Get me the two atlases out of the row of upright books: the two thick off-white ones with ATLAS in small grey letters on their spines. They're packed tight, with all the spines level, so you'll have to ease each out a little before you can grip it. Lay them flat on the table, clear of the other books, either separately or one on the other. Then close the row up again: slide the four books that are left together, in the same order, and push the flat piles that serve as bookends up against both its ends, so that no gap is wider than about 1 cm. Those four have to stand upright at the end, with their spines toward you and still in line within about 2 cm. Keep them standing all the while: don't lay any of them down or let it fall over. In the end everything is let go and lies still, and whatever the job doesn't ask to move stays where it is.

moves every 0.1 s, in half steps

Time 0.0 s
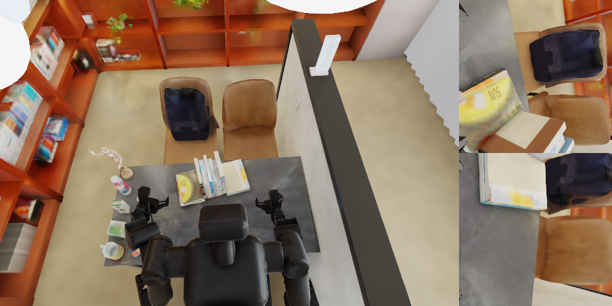C561 R542835372483557581598501520107e559794244 L401805365517558579598501478107e416798251

R473466508504498500473
R447434517508498501473
R428410525512496503480
R428410523512496505495e518512537
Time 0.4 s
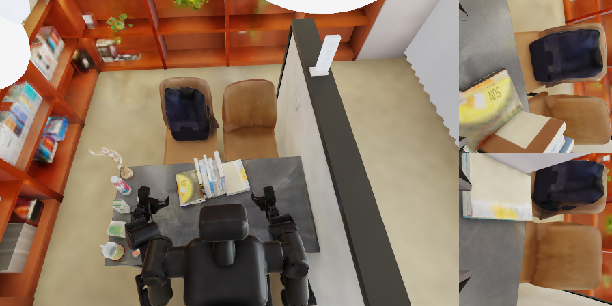C561 R532823374482553583598501521080e557795247 L401805365517558579598501478107e416798251

R430410523512496503500e523514546
R432414524512494499500
R420418525510496503500
R414422524508496503500
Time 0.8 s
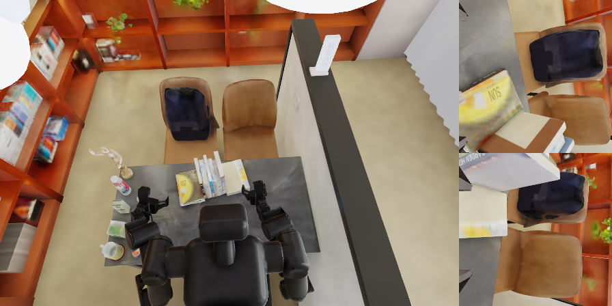C561 R518808378480548585597500523080e556799257 L401805365517558579598501478107e416798251

R416438520506496502500e477520569
R423454517e482514565
R433468516
R429478513
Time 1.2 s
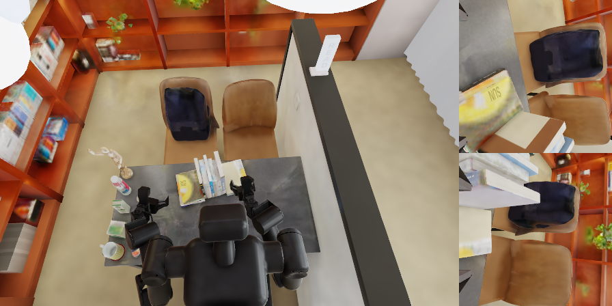C561 R503800381479546586597500524080e550802269 L401805365517558579598501478107e416798251

R425484513498498500500
R425490511e462504552
R425486511498498500500e464502552
R427490513498500500500
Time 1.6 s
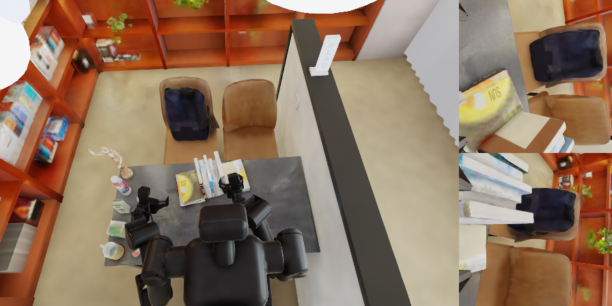C561 R489798383479549585597500524080e542803278 L401805365517558579598501478107e416798251

R429490509496500500500
R455494509
R467492510
R466494506
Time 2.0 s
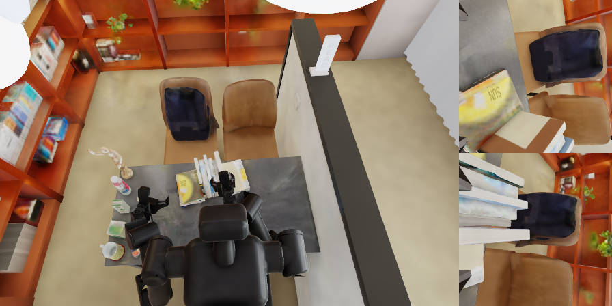C561 R480797384479550584597500524080e540802286 L401805365517558579598501478107e416798251

R464494506498498500500
R472496506e504494536
R480496507
R484498505
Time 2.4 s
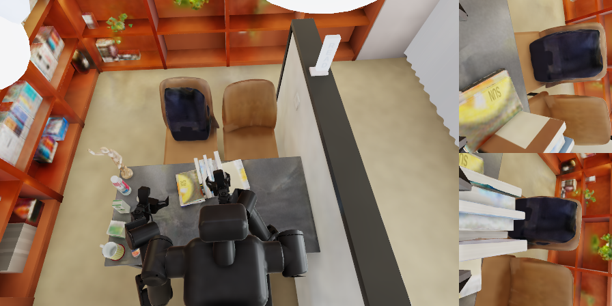C561 R475797385479551583597500525080e540801292 L401805365517558579598501478107e416798251

R484498503
R484496503e510494529
R484498503e514494533
R489500507500500498500
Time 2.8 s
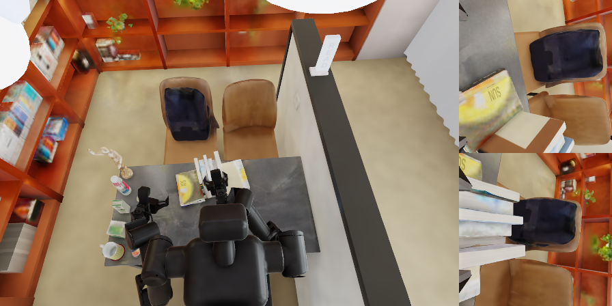C561 R472796385479551583597500524080e541801295 L401805365517558579598501478107e416798251

R492500503
Re503498510
Re505498508
hold
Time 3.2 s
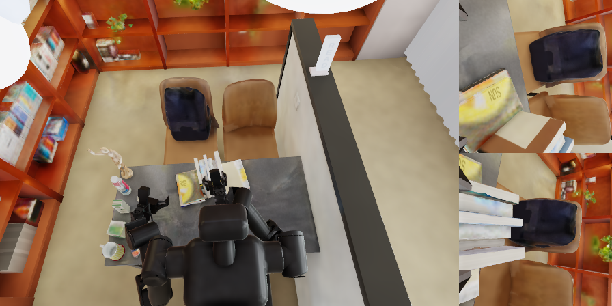C561 R471796386479551583597500525080e541800297 L401805365517558579598501478107e416798251

hold
hold
R500504530494500498480 L522520499508494501460
R500508558488500497480 L544538501514486499460
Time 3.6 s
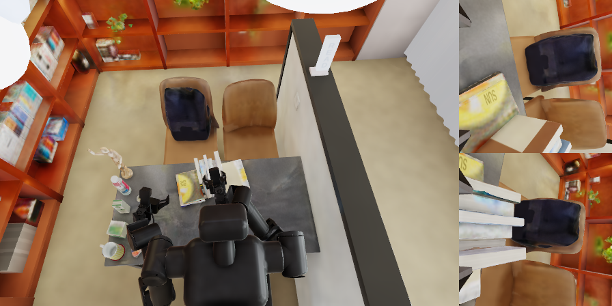C561 R470798389479554581597500525069e540799300 L403806367513554583598504482089e420798248

R501502574488500497485 L561558494513486493460
R503502576490500495500 L561558492514486495471e522462415
R501502578490500495500 L555562488512484497484
R501502574490500497500 L559562486510488497492
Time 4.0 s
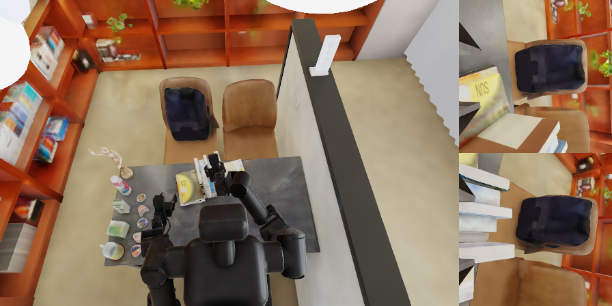C561 R470800403480562576597500526060e539793315 L413815367504543590600504494051e429792235

R501500574490500497500 L563560490512488497500e505472458
R499500576488500497500e503446576 L563558492512488497500e500480470
R499500574488500497500e503442574 L565558492510488497500
R501500576490500495500 L565552494512488497500
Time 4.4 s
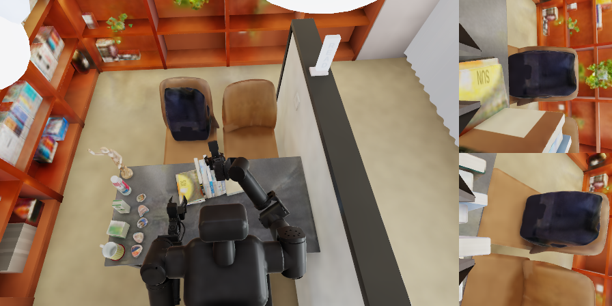C561 R470801417481569570596500526060e539783328 L424824366494533594600503505050e431789230

R501504576490500495500 L568548497512490497500e504504504
R497502572490498497500 L566546496510490497500e497508512
R499510552492498497500 L570540501510492499500
R500522536494500498500 L574536503510492499500
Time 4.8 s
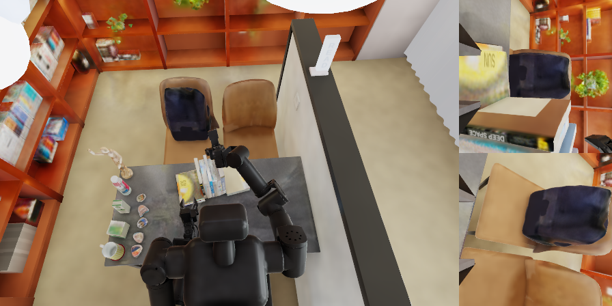C561 R470804429481573565596500527060e538772338 L436832366486525596599502514050e433791232

R496532526e506466524 L572532503510492499500e502520532
R499534516e511478517 L574526505510494499500e496522536
R505536508 L576522505508496501500
R502540500 L576520507506498500500
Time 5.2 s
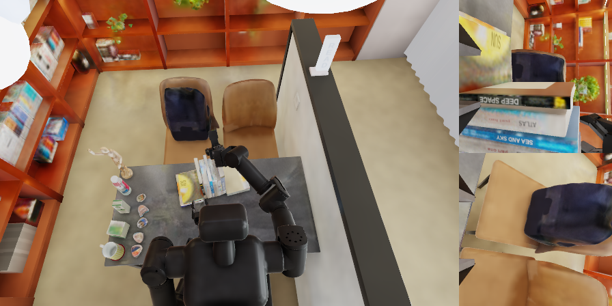C561 R470811432482574565596500527060e539769340 L450838366481519596598501519050e434794239

R500542496 L576516507506496498500e501522544
R502544496e508498503 L576512507506498500500e497524550
R502544496e510494505 L578510507506500500500
R506526494 L576510507506498500500
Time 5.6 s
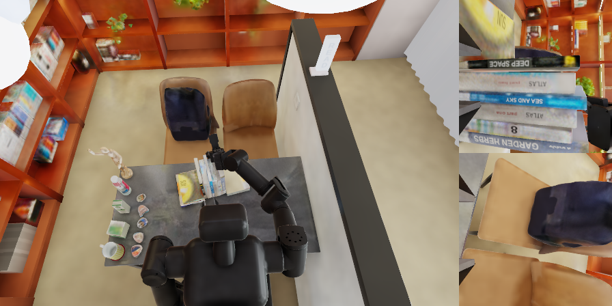C561 R470818432482574565596500527060e540770340 L464841366477515596597500523050e435798247

R505508486 L578512507506498500500e506522567
R503500484 L578510509506500500500e499522576
R503502480 L547502509
R503500478e522500501 L519496509
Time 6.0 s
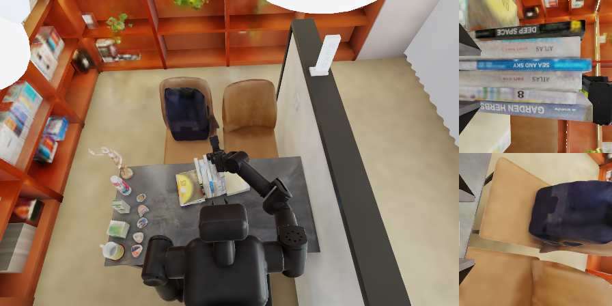C561 R471818429482574565596500526060e543771339 L475842367476513596597500524050e436801258

R503502478e524496504 Le476506524
R505500482 Le470508528
R503494478 L504496502
R504492472 L504498502
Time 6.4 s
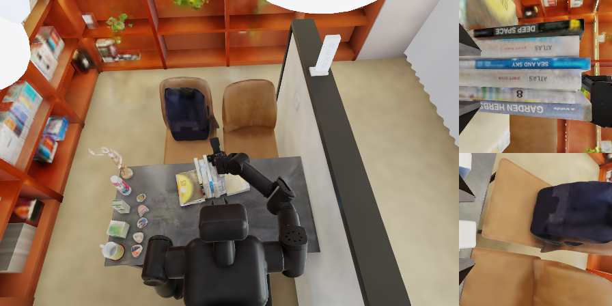C561 R472817426482574565596500526060e547771339 L475842368477512597597500523050e432802261

R504490468 Le476504528
R504490466 Le468506536
R504492468e524500498 L502498502
R504494470e524496500
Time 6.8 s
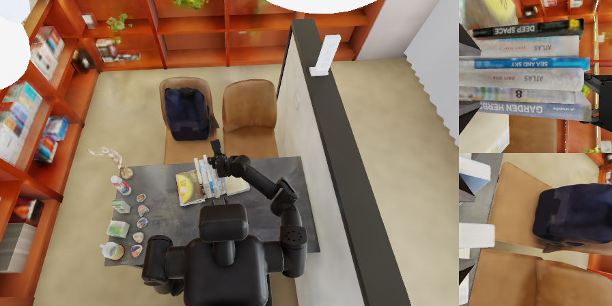C561 R473814420482574565597501526060e551773338 L475842368477512597597500523050e429803264

R506496476 L500502496e478502529
R501500484 Le474502534
R501502486 L500496504
R501502484
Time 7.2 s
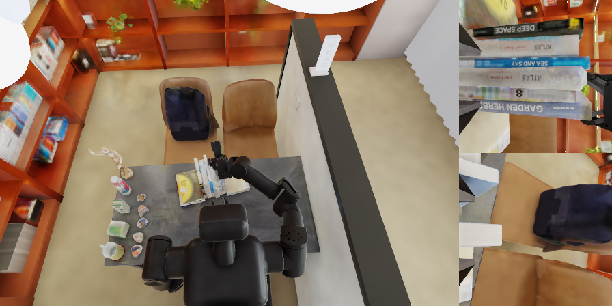C561 R474813418482574565596500526060e553773337 L475842368477512597597500523050e427803267

R501500484 L498502498
R501500484e512494503 Le482500527
R501500482e514492503 Le482500529
R503502486 L502498504
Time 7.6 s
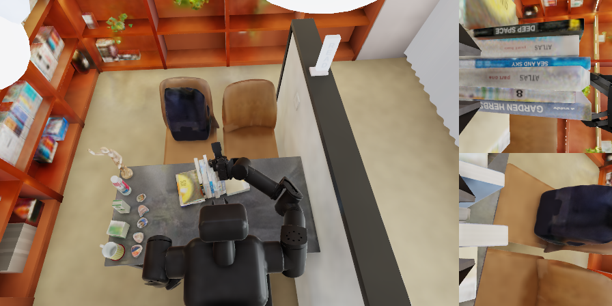C561 R474812416482574565596500526060e555772337 L475842368477512597597500523050e425803270

R501504490
R500504494 L498504498
R500506494
R498506494
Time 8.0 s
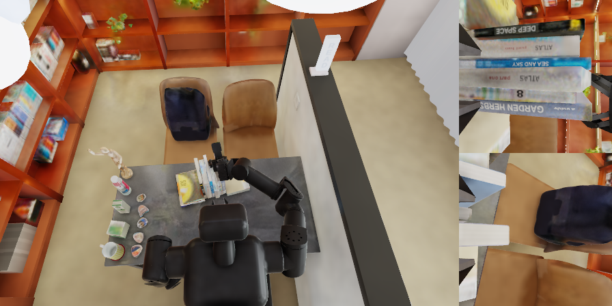C561 R474812415482574565596500527060e556772337 L475842368477512596597500524050e425803270

R498506494
R498506494
R498506496
R500504496
R500504496
R500504496
R500504498
R500504498
R500504498
R500504498
R500504498
R500504498
R500504498 L495502520512498505500
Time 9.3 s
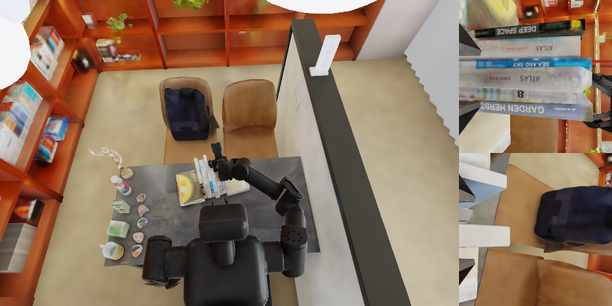C561 R474812415482574565596500527060e556772337 L475843368476511597597500524050e425803271

R500504498 L491504538524498508500
R500504498 L494504532516500505500
R500504498 L494500530506500502500
R500504498 L494498530504500500500
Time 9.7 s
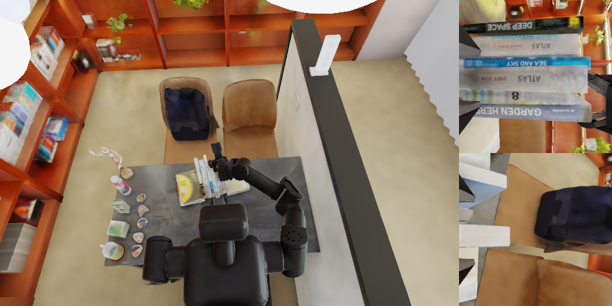C561 R474812415482574565596500527060e556772337 L473843373476501597597500524050e429803277

R500504498 L494498532e506498536
R500504498 L497498520504498500500e500498530
R500504498 L501494516
R500504498 L501498516
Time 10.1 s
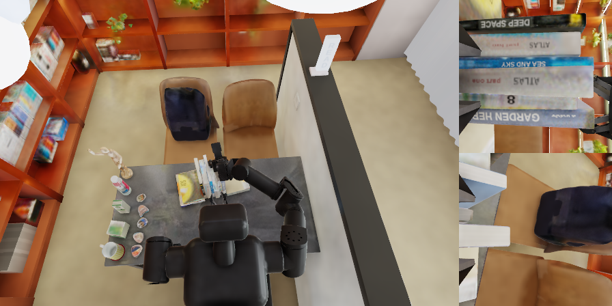C561 R474812415482574565596500527060e556772337 L472843377475499597597500525050e429803282

R500504498 L501498516
R500504498 L499498514
R500504498 L497498514
R500504498 L497498514
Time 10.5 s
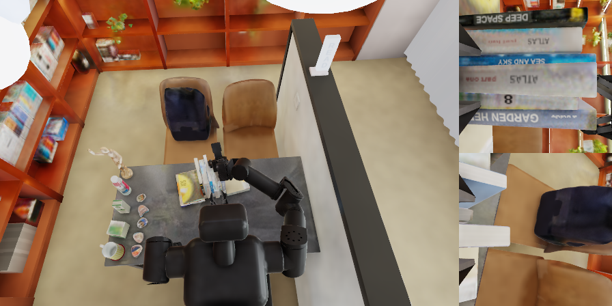C561 R474812415482574565596500527060e556772337 L472843380475499597597500525050e430803284

R500504498 L497498514e493498518
R500504498 L499498508500500500460e491498515
R500504498 L502496504500502500460
R500504498 L502498500500502500462
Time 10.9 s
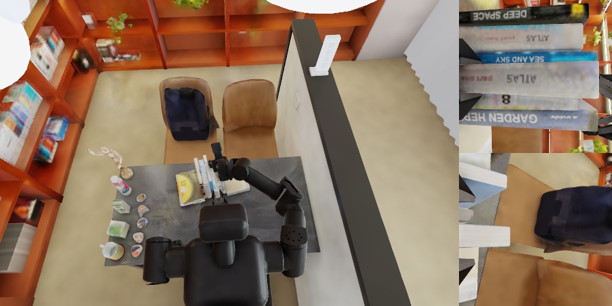C561 R474812415482574565596500527060e556772337 L472843381476500597597500524026e429802286

R500504498 L498498500500500500475
R500504498 L498498502500500500475
R500504498 L498498502500500500475
R500504500
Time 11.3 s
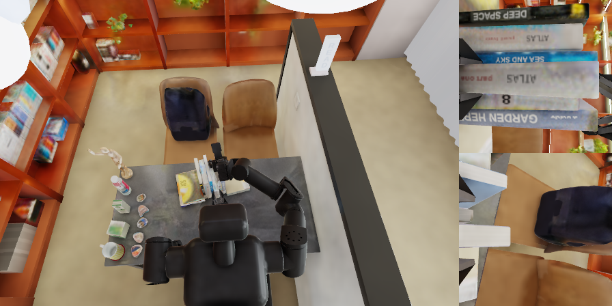C561 R474812415482574565596500527060e556772337 L472843381476500597597500524026e428802285

R500504500
R502504498
R502504498
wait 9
R499478508502500500500 L503498486
R499452516506500500500 L506496472498498500490
R498438524510500503500 L513496449496498498490
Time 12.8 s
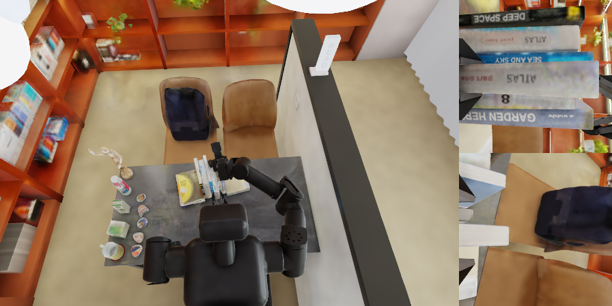C561 R474809415482573565596499527060e556771338 L472842378475500597597500525026e427803283

R496432528512500505500 L519500429492500497490
R498440524510500503500 L519504423492502499490
R489452511510498505471 L521502423492502497490
R476462500508496507471 L521502421492500497490
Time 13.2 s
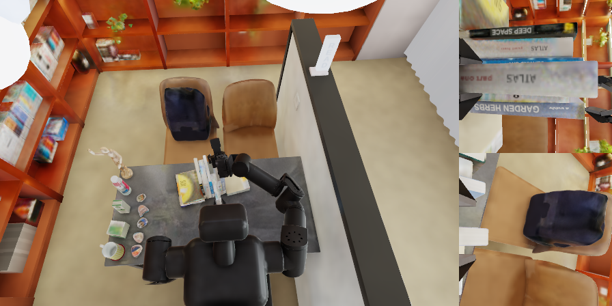C561 R472801417479570569596500529044e556769340 L475841365475505597597500525026e424803275

R468470492505494508480 L524502417492500497490e503498432
R465478488503492508495 L524500417492502497490e505496424
R461484483504492506500e498494504 L522500417490500497490
R463488482504492506500 L523498421490500497490
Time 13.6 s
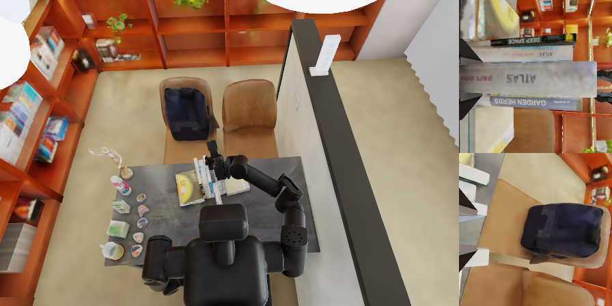C561 R466800413473568568594503534032e555769340 L478841351475510596597501525026e423802264

R455486477505490508500 L504496446491504509490
R452484475505490510500 L488492467493508520490e471488454
R465488482502494506500 L460492475494510528490e453482449
R486488497 L442498466490508529490
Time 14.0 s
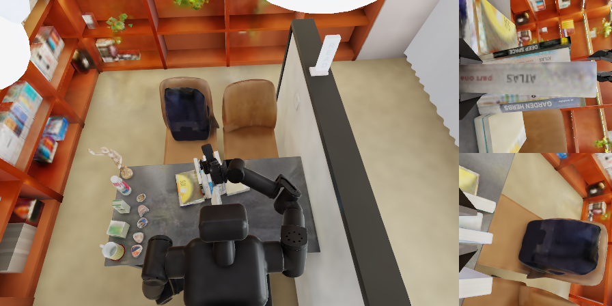C561 R459799408467567567592506540032e554770339 L473841345477512597596518521026e417800256

R497486508 L460500473493506518490
R499488510e507484509 L465498478497506514490
R499488508e507482511 L454498475495506520490e460476461
R503490508 L444502472495506522490e459470455
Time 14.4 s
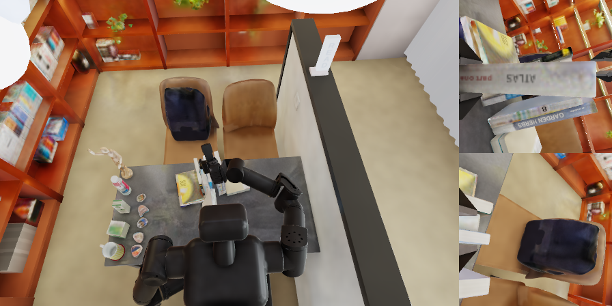C561 R458798409467566567592506539032e554768340 L463841341479513597593532516026e407795251

R502494504 L442502468495506520490
R500496502 L440506468492508524490
L444504472495506522490
L444502472495508522490
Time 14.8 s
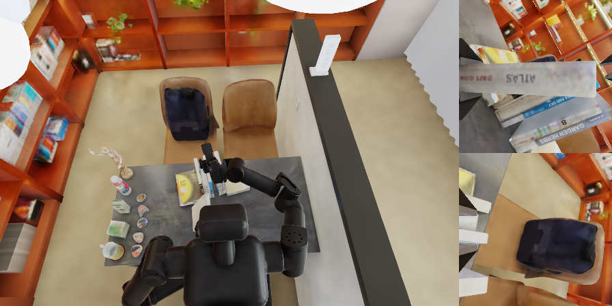C561 R458798409467566568592506539032e554768340 L450842336481514597588547511026e397789246

L440502472494508524490e456462475
Re508488507 L444504474495508522490e464464476
Re508486507 L444506472495506522490
L438506472494508524490
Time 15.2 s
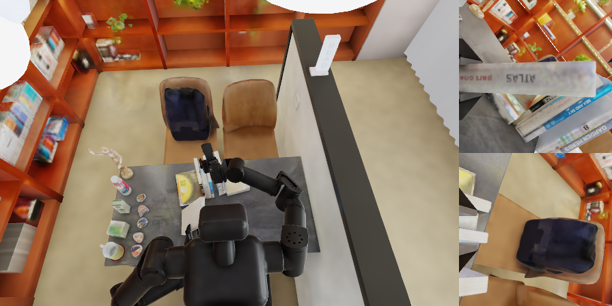C561 R459798409467566568592506539032e555766341 L438844332483515597579561504026e388782244

L443504476495508522490
L443504478497508522490
L439504478496508524490
L441506478496508524490e470464494
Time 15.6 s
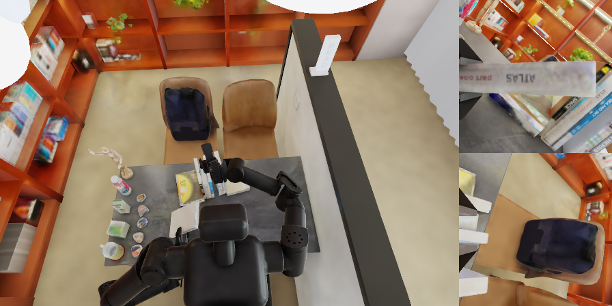C561 R458798409467566568592506539032e555766341 L425845328486515598568573498026e380775245

L441508480494510526490e472466496
L435514478492510532490
Re508488507 L443518480494512536490
Re508488507 L459518485496514536490
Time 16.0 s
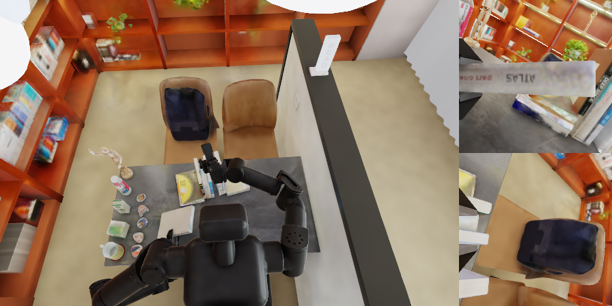C561 R458798409466566567592507539032e556765342 L413847326490516598549587491026e374769245

L477518488494514534490
L487520491494514534490
L498520494496514534490
L502520494496514534490
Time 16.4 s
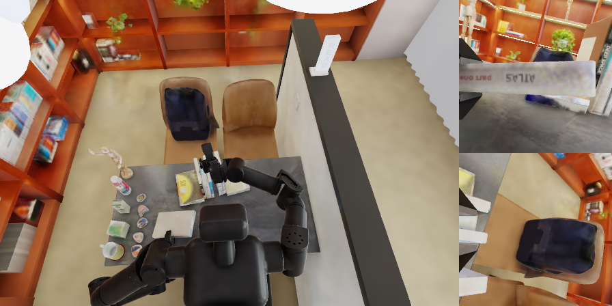C561 R459798409467566568592506539032e556765342 L409851325495518598524596484026e373769247

L506524494496514530490
L506524494498512524490
L506522496499510520490
L506516496499506512490
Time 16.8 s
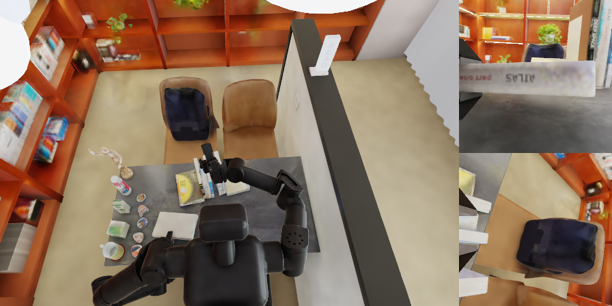C561 R459798409467566568592507539032e556765342 L410855325499519598507598481026e374771248

Re506488504 L506512494499504508490
Re506488506 L506512494499506510490
L506514494499506510490
L504514494499506510490
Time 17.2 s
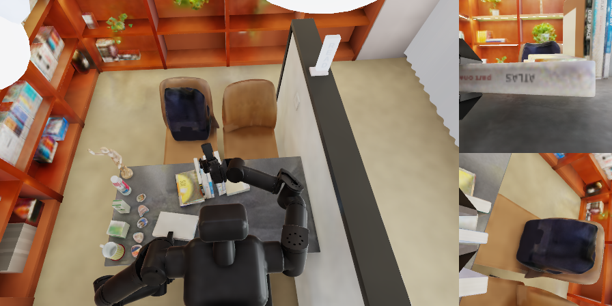C561 R459798409467566568592506539032e556763343 L410857325501520598499598481026e375772248

L506514494499506510490
L506510494499504508490
L506506494
L506502494
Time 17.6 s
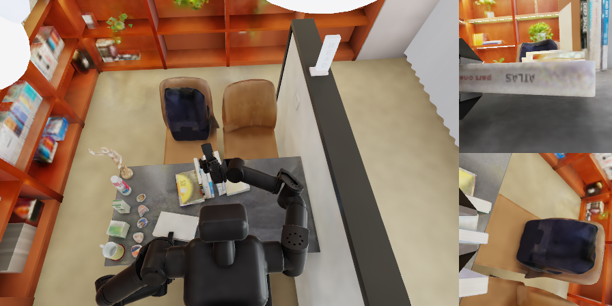C561 R458798409467566568592507539032e556763343 L410859325502520598495598480026e376773249

L506502494
L506502494
L506502494
L504500496
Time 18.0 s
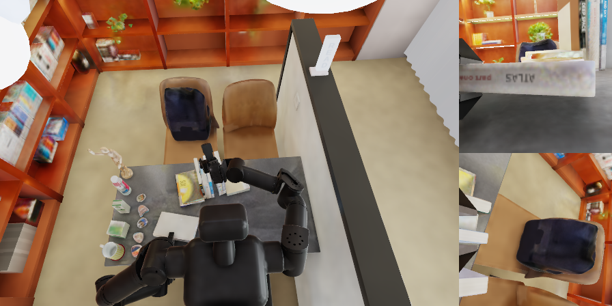C561 R459798409467566568592507539032e556763343 L410859325502520598495598480026e376773249

hold
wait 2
R492506530498504500500 L500496502490500495520
R486510557496506498500 L500494504480502493520
R486510563496508496500 L498492506480502493517
